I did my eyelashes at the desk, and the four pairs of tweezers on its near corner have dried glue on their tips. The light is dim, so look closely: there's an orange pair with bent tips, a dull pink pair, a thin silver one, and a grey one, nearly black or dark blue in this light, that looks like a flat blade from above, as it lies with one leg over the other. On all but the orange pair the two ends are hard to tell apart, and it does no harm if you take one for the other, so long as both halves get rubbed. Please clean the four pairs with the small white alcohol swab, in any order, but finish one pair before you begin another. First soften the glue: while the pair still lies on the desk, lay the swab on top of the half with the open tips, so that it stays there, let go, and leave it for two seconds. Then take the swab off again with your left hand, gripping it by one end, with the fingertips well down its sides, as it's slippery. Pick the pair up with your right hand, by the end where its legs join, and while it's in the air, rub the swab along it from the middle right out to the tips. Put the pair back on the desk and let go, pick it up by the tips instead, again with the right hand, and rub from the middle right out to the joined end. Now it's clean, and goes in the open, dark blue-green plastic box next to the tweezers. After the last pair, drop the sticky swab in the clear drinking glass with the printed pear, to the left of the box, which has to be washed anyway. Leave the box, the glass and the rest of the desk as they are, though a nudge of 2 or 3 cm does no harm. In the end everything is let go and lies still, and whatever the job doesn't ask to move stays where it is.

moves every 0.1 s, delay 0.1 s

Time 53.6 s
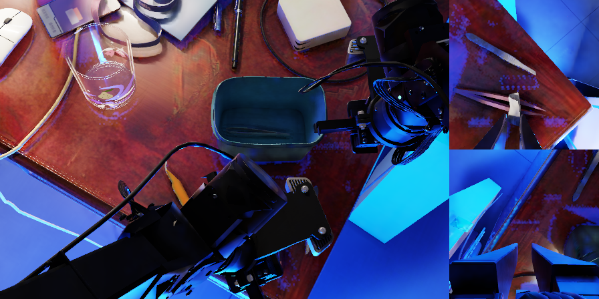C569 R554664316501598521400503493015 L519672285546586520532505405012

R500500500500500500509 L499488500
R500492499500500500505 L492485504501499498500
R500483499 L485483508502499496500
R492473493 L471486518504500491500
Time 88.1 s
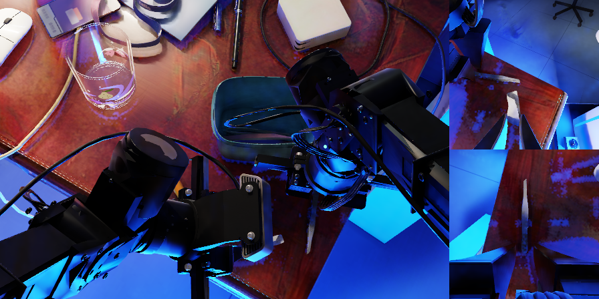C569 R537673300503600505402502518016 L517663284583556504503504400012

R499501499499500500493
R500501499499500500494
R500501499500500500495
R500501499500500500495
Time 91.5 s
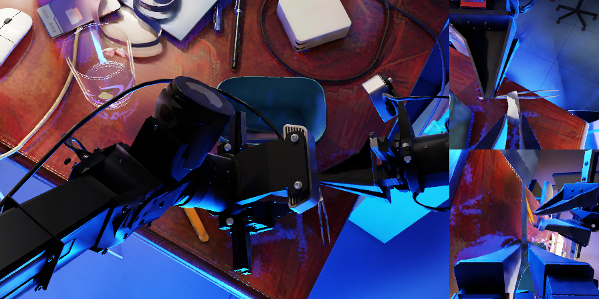C569 R533659300413548503452413500007 L527655294583556505503504400012

L510508501
L512507502
R500500501 L509504502
R499499502 L506503500
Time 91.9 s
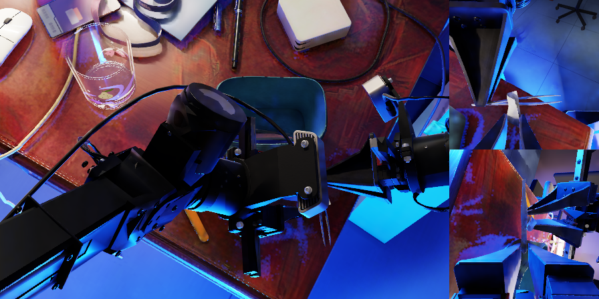C569 R534659300413550504450413500007 L530658294583555505503505400012

R498497503 L504503496
R498498503 L504504492
R498498503 L504505487
R497497504500500503500 L504505482
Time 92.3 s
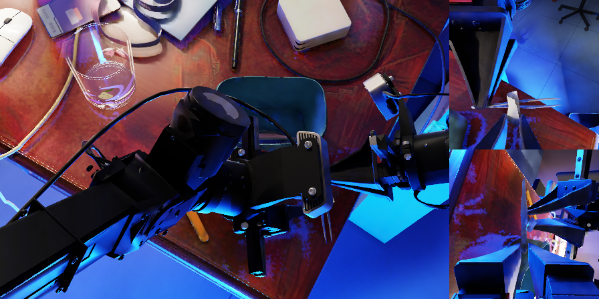C569 R534660301414551503449414500007 L531658294583555507504507400012

R497496505501500503500 L503506480497501500500
R497496505501500504500 L503507480497501501500
R497495506501500504500 L503507482497501501500
R497495506500500504500 L502506483
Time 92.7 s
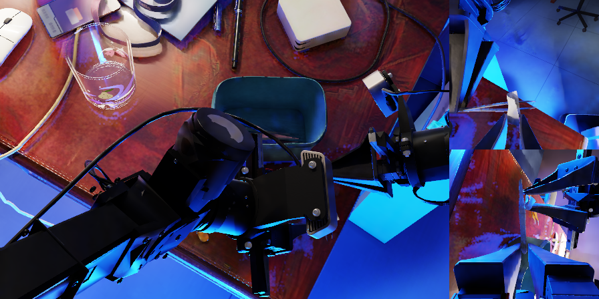C569 R534660302414551504449414498007 L532659288584554506503506400012

R497495505499500504500 L500504487
R497496503499500504500 L499503490
R497496501499500503500 L489500495
L478496501
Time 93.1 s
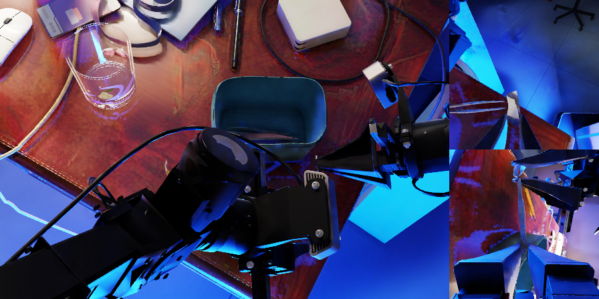C569 R533658304412547504453412498007 L531661283583556504502503400012

R501506498497503495500 L465493511501497499500
R501507496495507491500 L456496515501496499500
R502512492492515480500 L448500520501496499500
R503516490489521471500 L443502523501496499500
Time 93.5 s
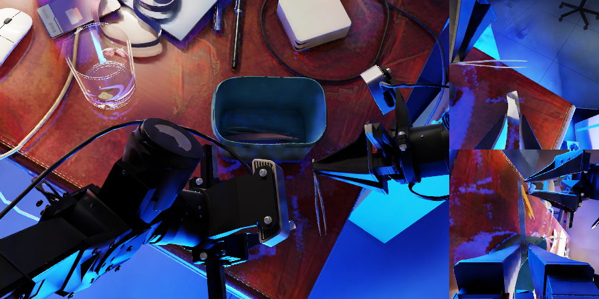C569 R532658301417556507445417507007 L515660290582556510510503401012

R504520490485528464500 L440503524501495499500
R506523488482533460500 L441503522501495499500
R508524487482535458500 L448502519501496499500
R510523485482536457500 L454502517501498499500
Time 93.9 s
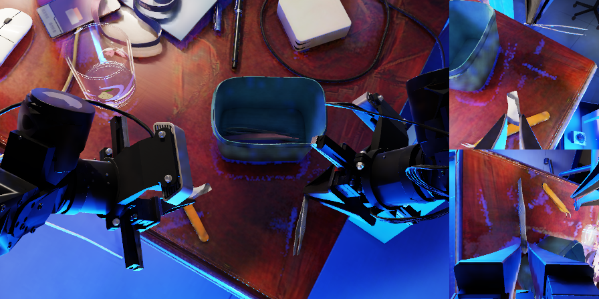C569 R530662294454588514423453544007 L491662301580557518520504402012

R511521486484533461500 L470501510500499499500
R512521488486529465500 L483499505
R514523492490521474500 L495499500
R513522496495514481500 L499498498
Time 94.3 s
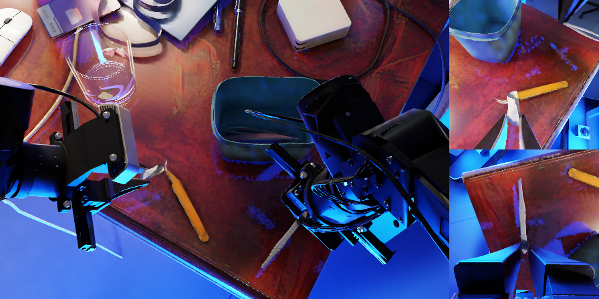C569 R529667287495600503432494573007 L483663304580557520522504402012

R511518500499507489500 L501498498
R509514502501503493500 L501498499
R509509504502502495500 L501498499
R509507504502501495500 L501498499
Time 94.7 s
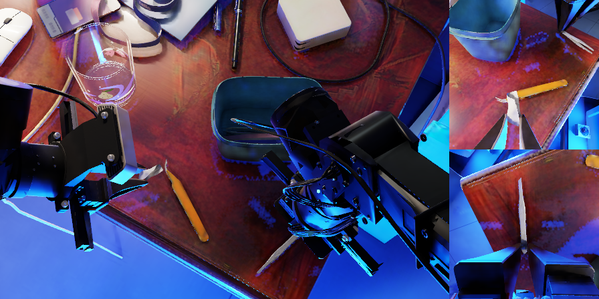C569 R530671287500600500436500577007 L483663304580556519521504402012

R509505504501501495500
R509505503501501495500
R509504503501501495517
R508503503501501495517
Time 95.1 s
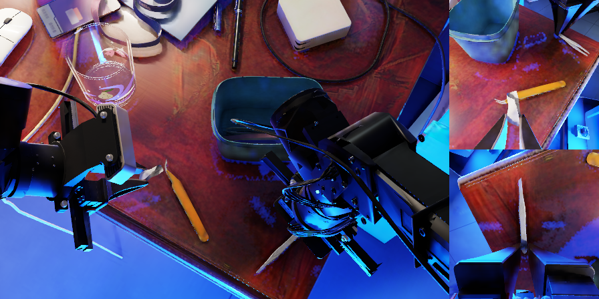C569 R530672287501600501436500577013 L483662304581556519520503402012

R506503502501500496511
R504502501
R502501500
hold
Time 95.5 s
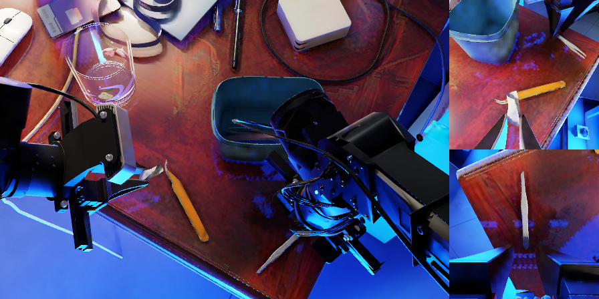C569 R531672287504600501436502577023 L483662304581556519520503402012

hold
R500494500
R500487500
R493484494502499498500
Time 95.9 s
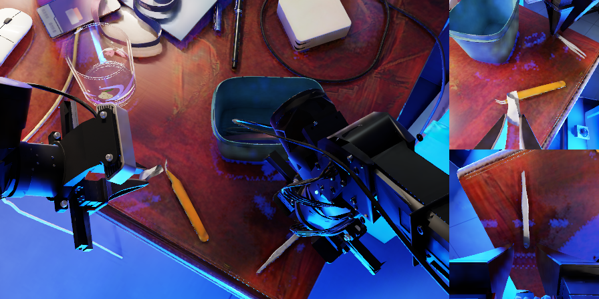C569 R532671288505600501436502577023 L483662304581556519520503402012

R487483487504499496500
R478488479506498494500
R476494476508498492500
R480498480507499493500
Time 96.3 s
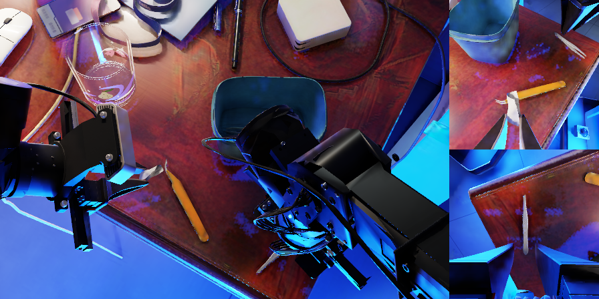C569 R524667280513599508433503574023 L483662304581556519520503402012

R486497487506500495500
R495497496504502497500
R499497500502502499500
R501497501
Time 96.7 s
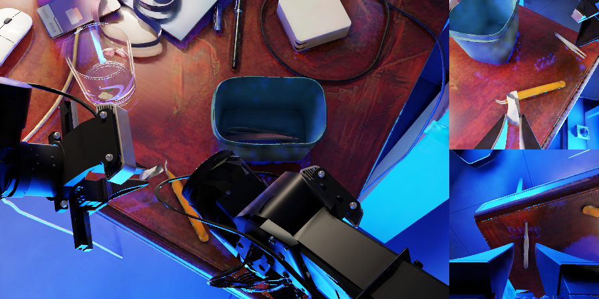C569 R520667277517598512433502574023 L483662304581556519520503402012

R501498501
R500498501
R500498501
R500498500
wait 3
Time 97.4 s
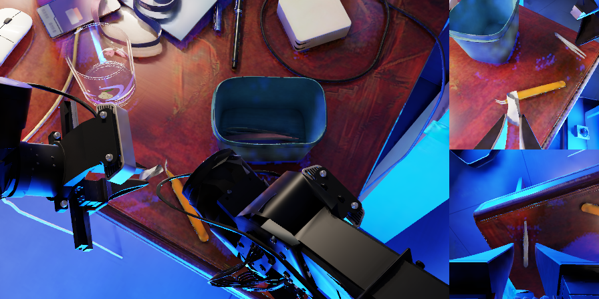C569 R520667278517598513434502575023 L483662304581556519520503402012

hold
R496504499501498500500
R493508499501497500500
R493511498
R495512499499498499500
R498512500
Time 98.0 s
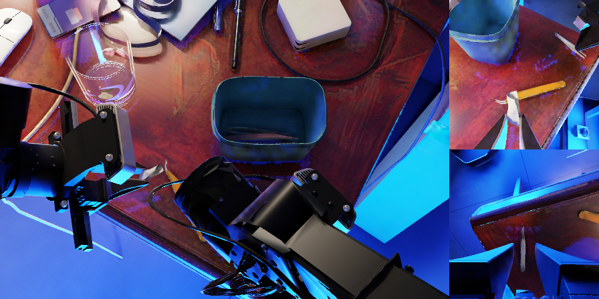C569 R519669277517598514432502573023 L483662304581556519520503402012

R499512500
R499510501
R500509500
R500506500
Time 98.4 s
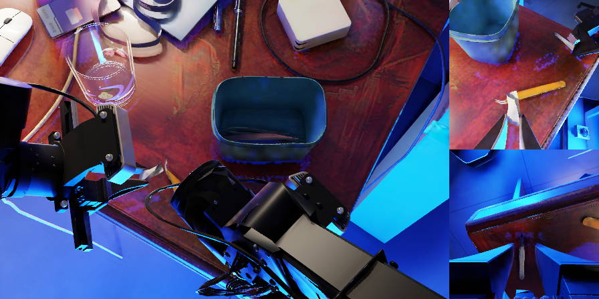C569 R518672277517598514432502573023 L483662304581556519520503402012

R501504500
R501504499
R501504499
R501503500500499500495
R500502500500499500495
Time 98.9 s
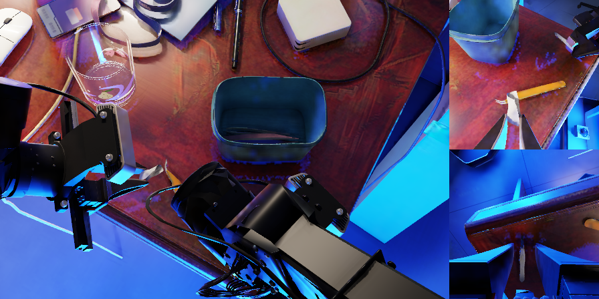C569 R518673277517598514432502573022 L483662304581556519520503402012

R500502500500500500492
R500501500500500500492
R500501500500500500493
R500501500500500500494
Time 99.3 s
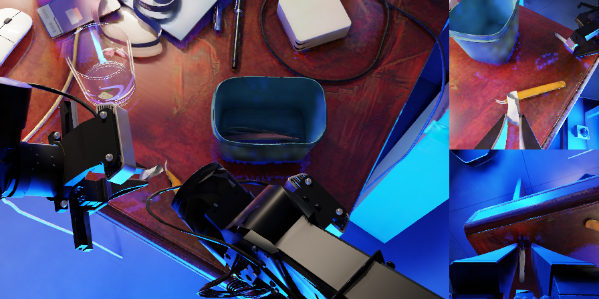C569 R518673277517598514431502573011 L483662304581556519520503402012

R500501500500500500495
R500501500500500500495
R500500499500500500495
hold
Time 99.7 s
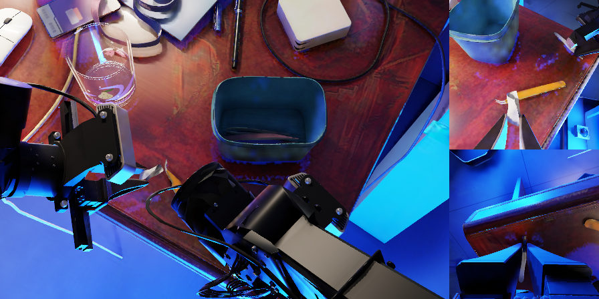C569 R518673277517598514431501573004 L483662304581556519520503402012

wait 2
R500494499499500500506
R500488499
R502481500500496505500
R504478501501491509500
R507480504503482517500 L509499498500498499500
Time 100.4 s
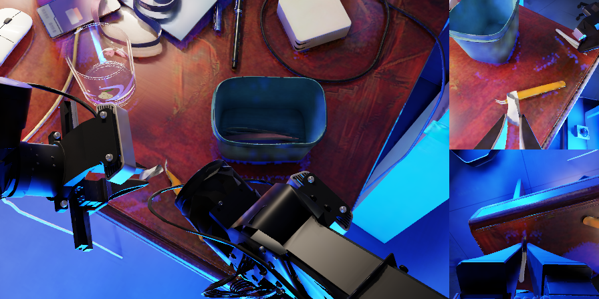C569 R520668277513598514428499570004 L483662304581556519520503402012

R509485507504475523500 L517497495500496499500
R510485509505468531500 L534494491500492500500
R510483511506462535500 L545489490501489500500
R510481511507458538500 L556487488501485499500
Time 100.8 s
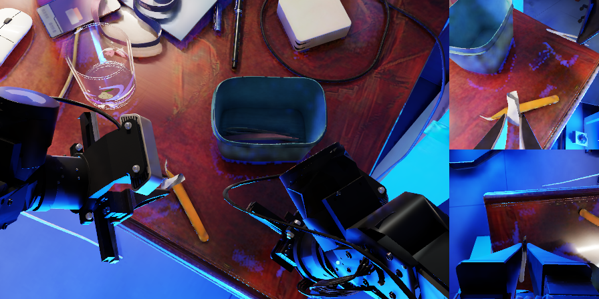C569 R529665280474595515415470543004 L495661299580556523525504403012

R510480510509456540500 L560486487500482499500
R510481507509457540500 L559486488500481499500
R510481504508458538500 L556485490500482499500
R508480501507463534500 L546486495501484498500
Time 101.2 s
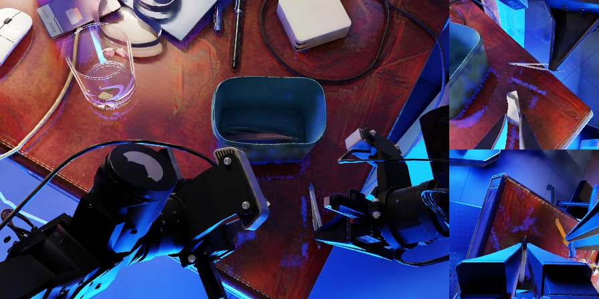C569 R536663286430571496429430499004 L519657291575556536541504409012

R507481499506469531500 L536491496500485499500
R503483497504479523500 L519495501500489499500
R501485497503487517500 L507497504500493500500
R498487499503494510500 L499499506501495500500
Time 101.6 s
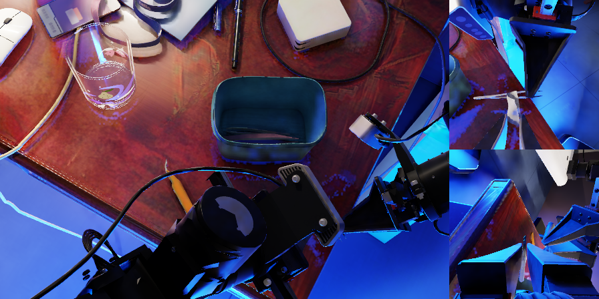C569 R538661287418551475454414476004 L529655289571556543549503413012

R498490500501499506500 L499498504501497500500
R497492502501501504500 L499498503
R497493503500502503500 L499498503
R497493503500502503500 L499498503
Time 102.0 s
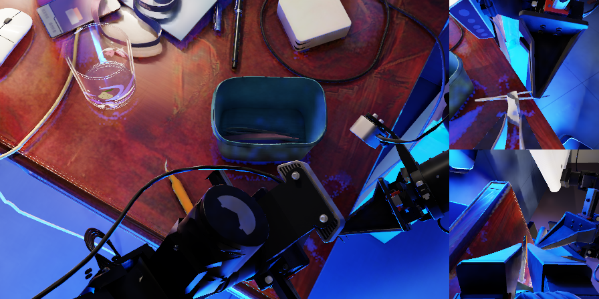C569 R538660286417549474457414474004 L529655290570556544551504414012

R497493503500502503500 L499498503
R498494502 L499498503
R499496501 L500498502
R500498500 L500498501
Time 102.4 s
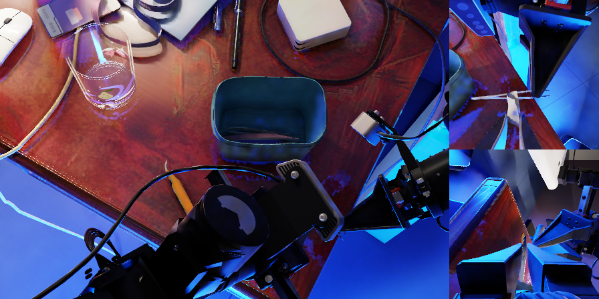C569 R537659287416547475458413475004 L528655290570556545552504415012

hold
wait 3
L503502502
L506504503
L508508505
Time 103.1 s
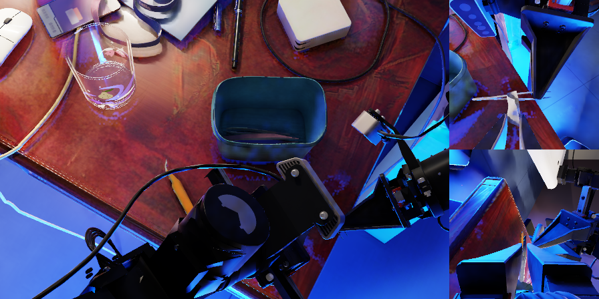C569 R537659287415547475459412475004 L529655291570555546552504415012

L509511505
L507509504
R500500499 L504506503
R500499497 L499507504
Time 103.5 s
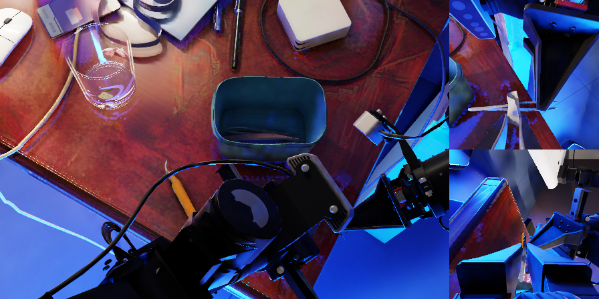C569 R538659287415547475458413475004 L532657293570555546552505415012

R500499497 L496507506
R500498496 L494507508
R500498495 L492508511
R501498495 L490509513
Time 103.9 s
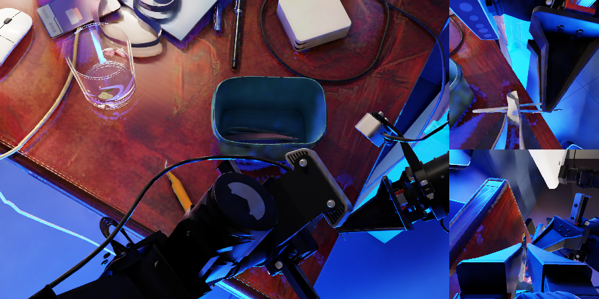C569 R538659286415548476458413475004 L531657295571554545552503414012

R501498495 L490509513
R501498495 L490510512
R501498495 L491510511
R501499495 L493510509
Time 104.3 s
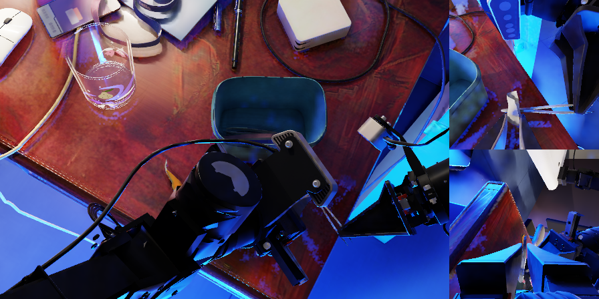C569 R539659285415547476458413475005 L528658300571554546553503415012

R501499495 L494509507
R501499496 L493507502
R502500498 L493504498
R502501500 L480502493498501503500
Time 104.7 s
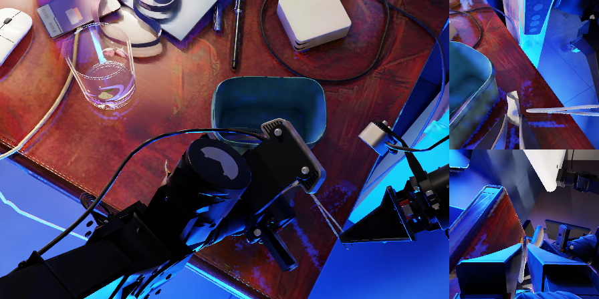C569 R539658283415547475459412475005 L526660302569555547554504416012

R501501501501499499500 L467499489497500504500
R498499509507493495500 L456501493496498506500
R495499517514487492500 L452507496494497509500
R491500526521480487500 L450512496492497510500
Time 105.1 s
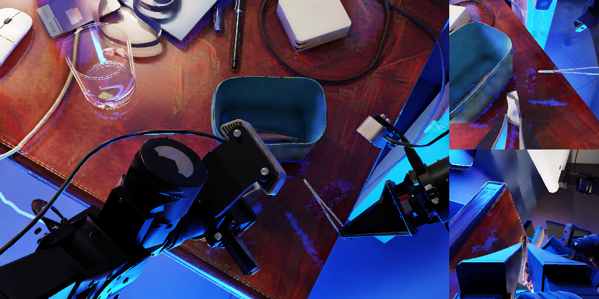C569 R538657288419553474458417463005 L510659301564561547557504418012

R491501531526475483500 L450512495491497510500
R489500538531470480500 L460510495493498508500
R489500542534468478500 L470509494494499507500
R489501543535467477500 L485507494496501504500
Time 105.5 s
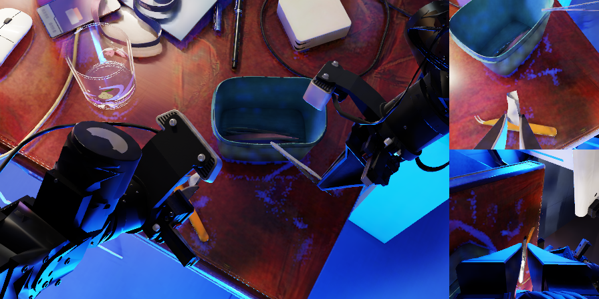C569 R532654305444579476464450421005 L494661302554570546561504421012

R490501544535468476500 L494505494497502502500
R493501541533471478500 L499503495
R494501539530473480500 L499503495
R497507534524479484500 L500503496
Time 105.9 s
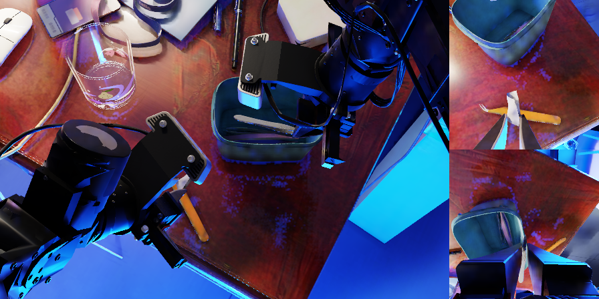C569 R527650321474596496493494400005 L493662301553572545561504421012

R498513529518484487500 L500503496
R500523519509492492500 L499502497
R502530513503497495500 L499502498
R502533509500500496500
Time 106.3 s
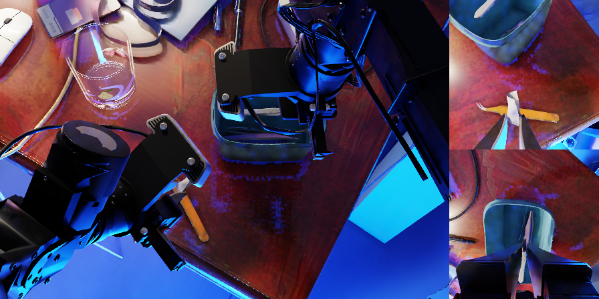C569 R525656326484599504508505400004 L493663300554572543560503420012

R502533508499501496500
R502526508499501497500
R502520507
R502510506
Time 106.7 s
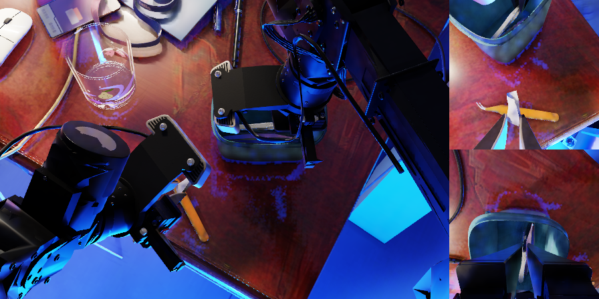C569 R525667326486599499508500400004 L493663300554572543560503420012

R502504507
R502502506
R502501506
R502501506502501498514
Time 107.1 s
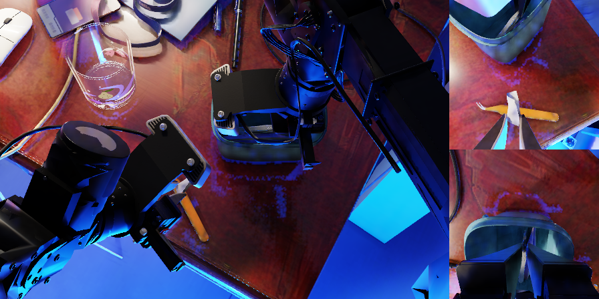C569 R525667327486599499508501400004 L493663300554573543560503420012

R502501506502501498510
R502502504501501498505
R502502502
hold
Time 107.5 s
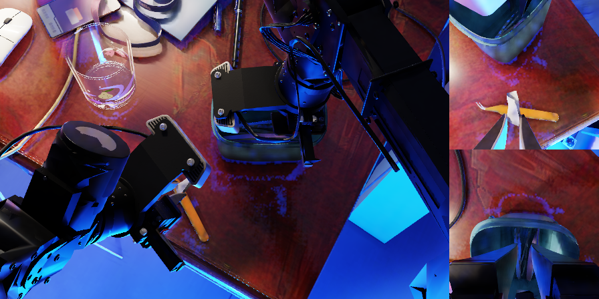C569 R526668328487599501508502400015 L493663300554573543560503420012

hold
R500493500501500501500
R500485500502500501500
R500472499504500502500
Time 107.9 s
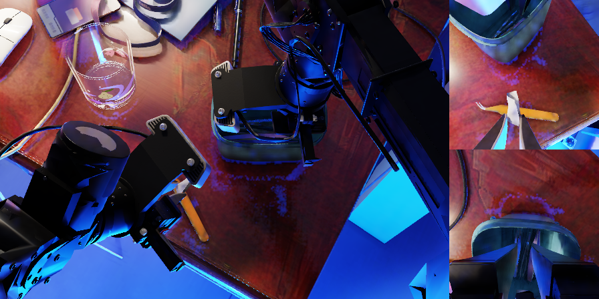C569 R526667328488599501508502400015 L493663300554573543560503420012

R500460499506500503500
R500459499506500503500
R500464499505500502500
R503475488501510501500
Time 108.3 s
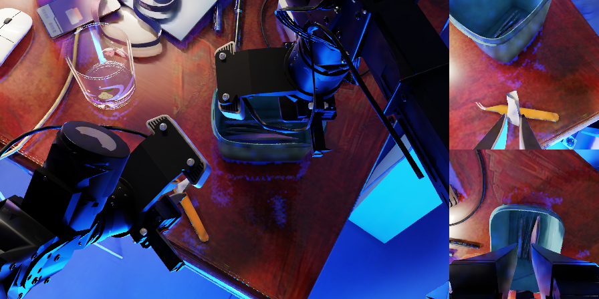C569 R526653328485598509507510401015 L493663300554573543560503420012

R506481478498520500500
R508496467497534499500
R510510460497544499500
R511521457497551499500 L496503502496497505500
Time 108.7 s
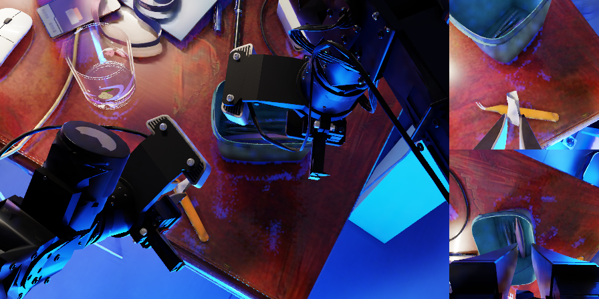C569 R531652314491599507471504404015 L493663300554573543560503420012

R511525457497554499500 L493506504492494511500
R510524462498551499500 L490509505490491514500
R509522466498546499500 L488512503489491514500
R505514479500532499500 L491509501493494509500
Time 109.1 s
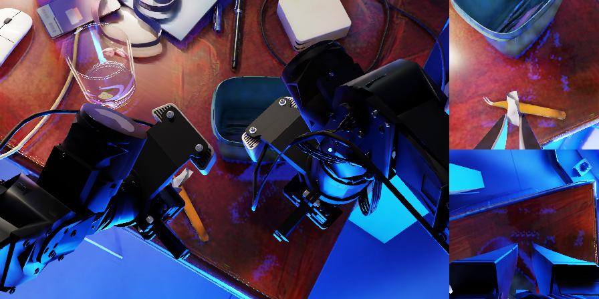C569 R537662294499600504421502439015 L490664302540583539565504424012

R503507489501520500500 L495505500497497505500
R500501497502510500500 L498503500
R500499500502504500500 L499502501
L499502502
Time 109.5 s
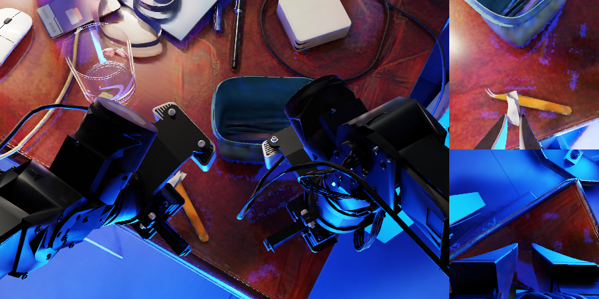C569 R538664290500600504411502454015 L489665302536585537566505425012

L499502502
hold
hold
hold
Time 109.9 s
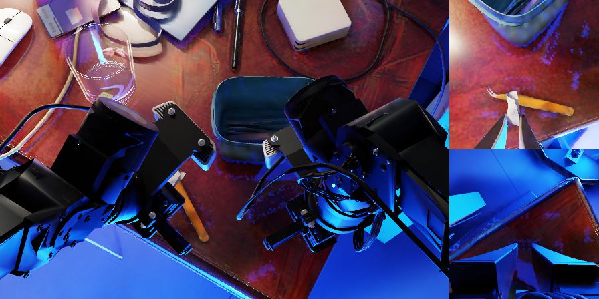C569 R538664290500600505411503454015 L489666302535586537566505425012

hold
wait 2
L500504500
L500510500500499500500
L500513500
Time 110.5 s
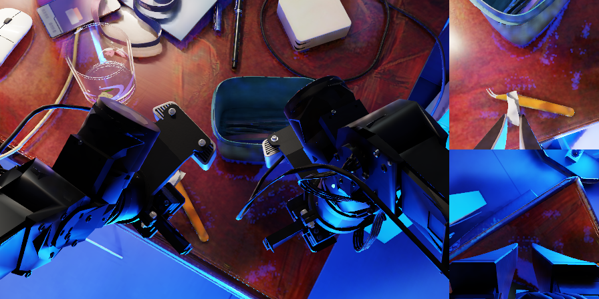C569 R538664290500600506411503454015 L489667302535586537567505426012

L500514500
L501510501
L501507501
L501503501
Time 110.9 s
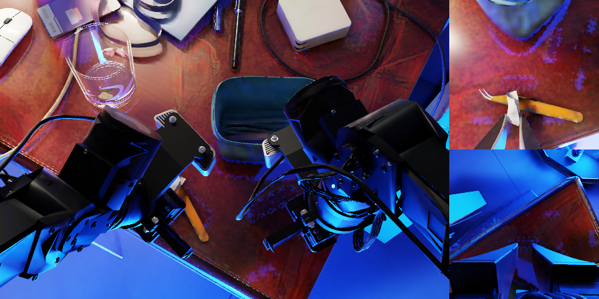C569 R538664290500600506411503454015 L489671302535586537567505426012

hold
hold
hold
L500501500500500499514
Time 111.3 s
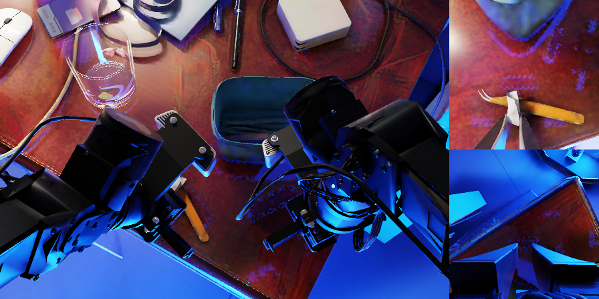C569 R538664290500600506411503454015 L489671302535586538567505426014

L500501500500500499511
L500501499500500500507
hold
hold
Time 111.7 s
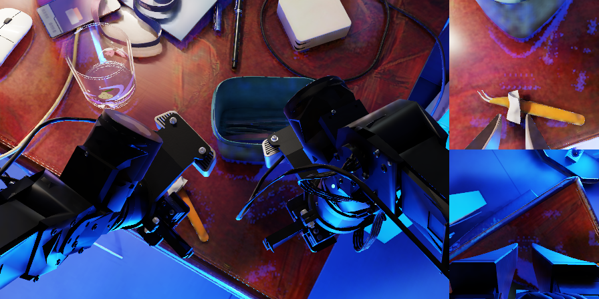C569 R538664290500600506411503454015 L489672302535586538567505426023

hold
L500494500
L500489500
L500487500
L500486501
L500491500
